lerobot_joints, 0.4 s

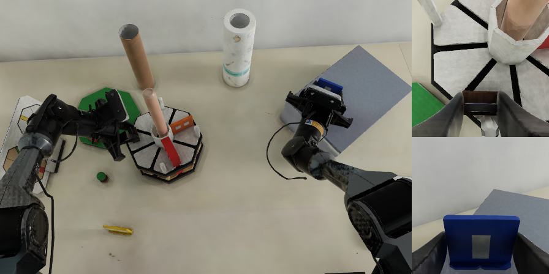R joints 23 115 -55 66 -57 -32, 480 -298 156, 83 -51 -21, -52 -85 0, 61. L joints 3 110 -76 -39 56 95, 407 211 126, 20 -50 -84, -94 -35 -2, 30. Camera 70 22 865, 39 0 -92, -5 -100 -2
{"right_j1.pos": 23.3, "right_j2.pos": 114.7, "right_j3.pos": -55.0, "right_j4.pos": 65.6, "right_j5.pos": -57.4, "right_j6.pos": -31.5, "right_grip.pos": 61, "left_j1.pos": 2.9, "left_j2.pos": 109.9, "left_j3.pos": -75.8, "left_j4.pos": -39.4, "left_j5.pos": 56.3, "left_j6.pos": 95.2, "left_grip.pos": 30}

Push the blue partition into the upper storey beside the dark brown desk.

{"right_j1.pos": 23.4, "right_j2.pos": 117.7, "right_j3.pos": -54.4, "right_j4.pos": 63.8, "right_j5.pos": -58.9, "right_j6.pos": -27.9, "right_grip.pos": 20, "left_j1.pos": 2.4, "left_j2.pos": 110.6, "left_j3.pos": -74.9, "left_j4.pos": -40.3, "left_j5.pos": 55.3, "left_j6.pos": 95.1, "left_grip.pos": 0}
